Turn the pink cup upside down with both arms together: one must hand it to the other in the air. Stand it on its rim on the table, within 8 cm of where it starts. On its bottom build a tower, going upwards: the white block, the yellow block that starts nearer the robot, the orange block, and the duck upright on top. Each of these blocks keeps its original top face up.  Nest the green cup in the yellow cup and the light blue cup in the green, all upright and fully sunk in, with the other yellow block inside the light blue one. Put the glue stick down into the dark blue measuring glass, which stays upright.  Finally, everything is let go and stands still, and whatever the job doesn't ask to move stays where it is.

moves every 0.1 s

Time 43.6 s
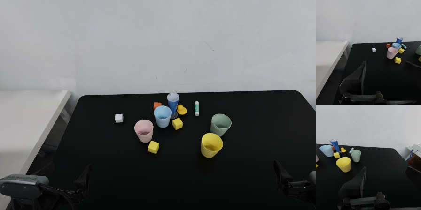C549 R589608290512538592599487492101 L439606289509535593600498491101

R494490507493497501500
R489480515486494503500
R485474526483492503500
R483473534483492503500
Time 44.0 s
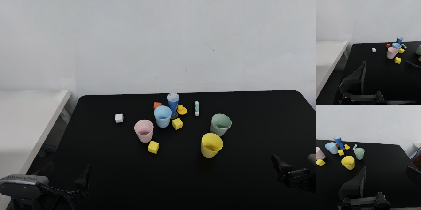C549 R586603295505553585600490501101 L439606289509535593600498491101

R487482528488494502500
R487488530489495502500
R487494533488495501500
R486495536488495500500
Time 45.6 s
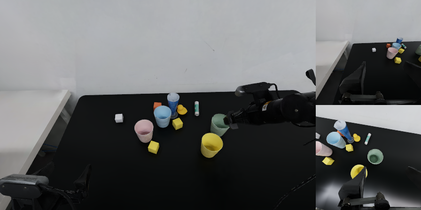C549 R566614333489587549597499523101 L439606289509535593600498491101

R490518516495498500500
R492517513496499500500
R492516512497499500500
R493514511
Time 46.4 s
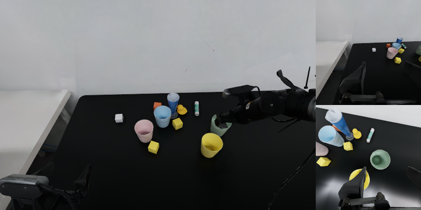C549 R562624338489590542597500525101 L439606289509535593600498491101

R495506509500499500500
R496506509
R497504507
R498502505
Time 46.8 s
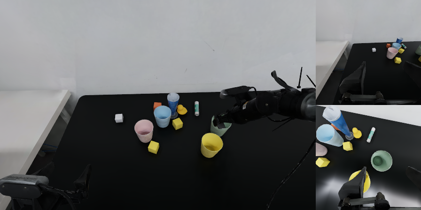C549 R561626339489591541597500525101 L439606289509535593600498491101

R498500505
R498499505
R498499505
R499499505
R499499504
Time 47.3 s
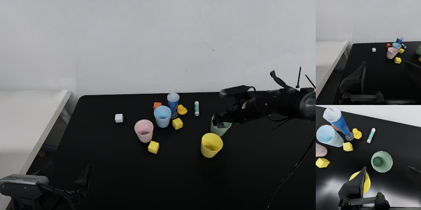C549 R561625340489590541597500526101 L439606289509535593600498491101

R500499502
R500500501
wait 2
R499510505
R498517508
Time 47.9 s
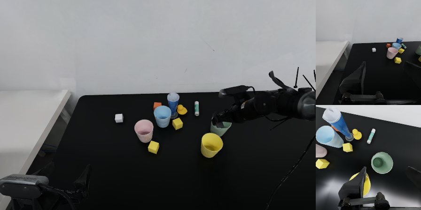C549 R561627341489590542597500526101 L439606289509535593600498491101

R497521510
R498514507
R498511506
R498509506
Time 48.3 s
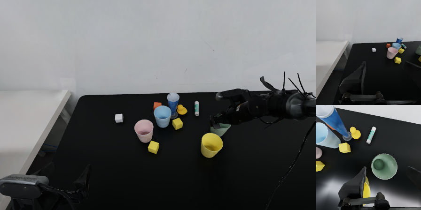C549 R560633343489590542597500525101 L439606289509535593600498491101

R498510505
R498509505
R498508504
R498507504
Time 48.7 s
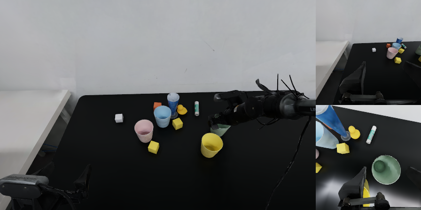C549 R560636345489590542597500525101 L439606289509535593600498491101

R499507504
R499506503
R499504502
hold
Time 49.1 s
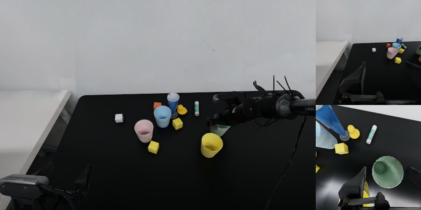C549 R559638346489590542597500525101 L439606289509535593600498491101

hold
hold
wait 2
R500499500500500500468
R500500500500500500468
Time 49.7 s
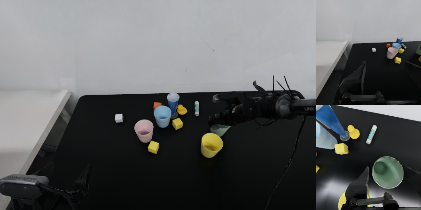C549 R559638346489590542597500525087 L439606289509535593600498491101

R500500500500500500483
R500500500500500500495
R500500500500500500495
R500500500500500500495
R500484497500500500504
R501467495
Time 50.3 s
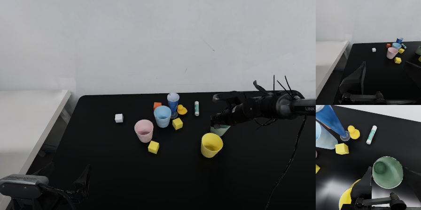C549 R559636346489590542597500526075 L439606289509535593600498491101

R501447490
R501435486500499500500
R499433477499498500500
R498435470499497499500
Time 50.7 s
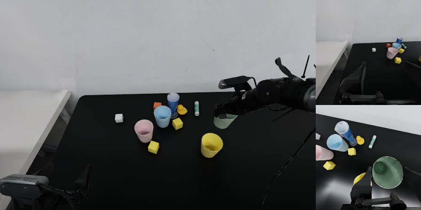C549 R558615342487589543596501527075 L439606289509535593600498491101

R488458465498495499500
R480480464498493499500
R477495466498493498500
R485502473497495498500
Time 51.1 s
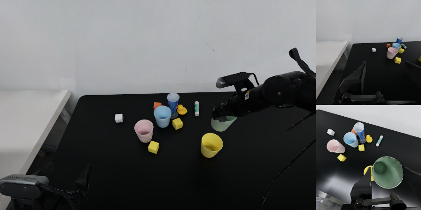C549 R550607332483589542594501535075 L439606289509535593600498491101

R490507478498497498500
R493510482498497498500
R495512485
R495509489500498499500
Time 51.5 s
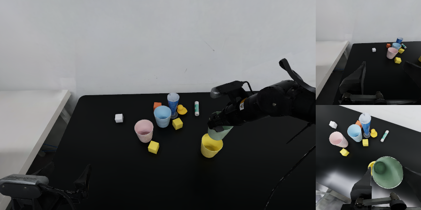C549 R547611326483591538592501539075 L439606289509535593600498491101

R496506492501498500500
R497504493
R497504494502498500500
R497504494
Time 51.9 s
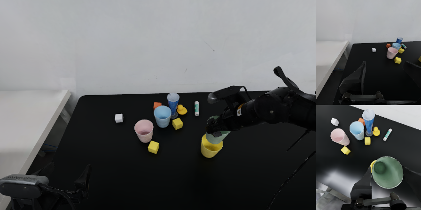C549 R545613324481591538591501541075 L439606289509535593600498491101

R498504494
R499503495501499499500
R500501496
R501500498
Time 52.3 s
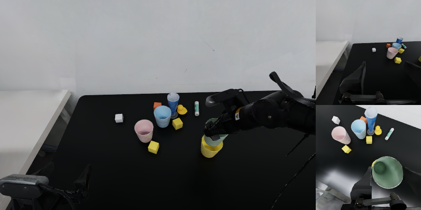C549 R544614323481591538590501543075 L439606289509535593600498491101

R502499499
R503499499
R503499499
R503499499
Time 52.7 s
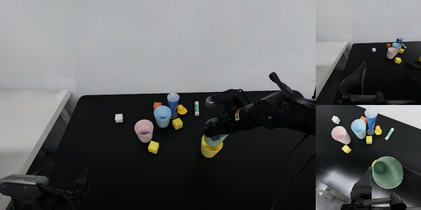C549 R544614323481591538590501543075 L439606289509535593600498491101

R503499500
hold
hold
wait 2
R500506501501501501500
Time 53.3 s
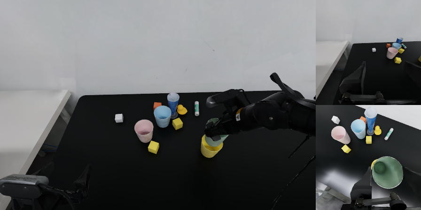C549 R544614322482590539590500543075 L439606289509535593600498491101

R501513502502501501500
R501525502
R500531502
R500533501
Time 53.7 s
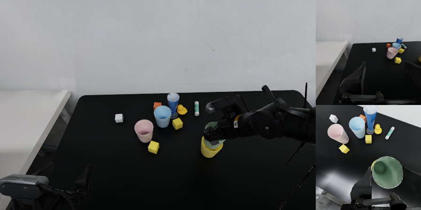C549 R544621323481589541591500542075 L439606289509535593600498491101

R500522501
R500519501
R500518501
R500518501
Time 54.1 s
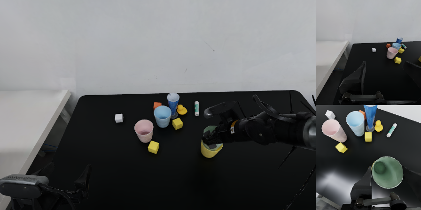C549 R544626323481589541591500542075 L439606289509535593600498491101

R501517500
R501515500
R501513500
R501513500
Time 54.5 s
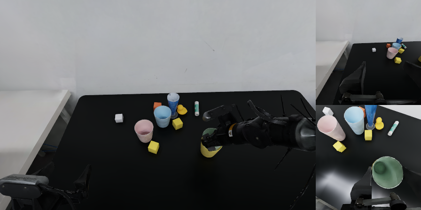C549 R544630323481589542591500542075 L439606289509535593600498491101

R501513500
R501511500
R501508500
R501506500
